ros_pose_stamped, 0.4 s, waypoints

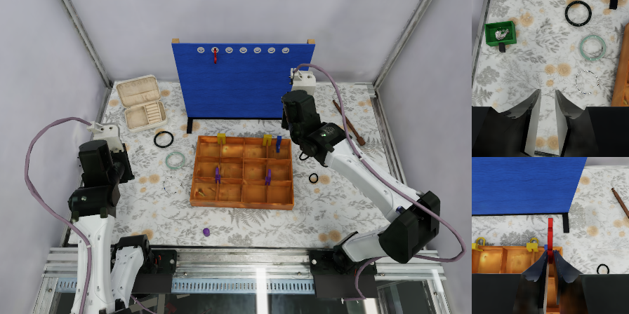R 380 -140 280, 91 -3 -42, -2 -100 2, 6. L 227 344 228, 80 14 -58, 16 -99 -2, 18. Camera -176 25 981, 50 0 -87, 0 -100 0
right_pose: {position: {x: 0.3800, y: -0.1397, z: 0.2800}, orientation: {x: 0.843, y: -0.005, z: 0.538, w: 0.014}}
right_gripper: {position: 0.0058}
left_pose: {position: {x: 0.2268, y: 0.3444, z: 0.2282}, orientation: {x: -0.887, y: -0.067, z: -0.454, w: 0.045}}
left_gripper: {position: 0.0184}

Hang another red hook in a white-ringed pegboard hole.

right_pose: {position: {x: 0.4231, y: -0.0846, z: 0.3552}, orientation: {x: 0.817, y: 0.012, z: 0.577, w: 0.001}}
right_gripper: {position: 0.0000}
left_pose: {position: {x: 0.2269, y: 0.3442, z: 0.2283}, orientation: {x: -0.887, y: -0.067, z: -0.454, w: 0.045}}
left_gripper: {position: 0.0189}
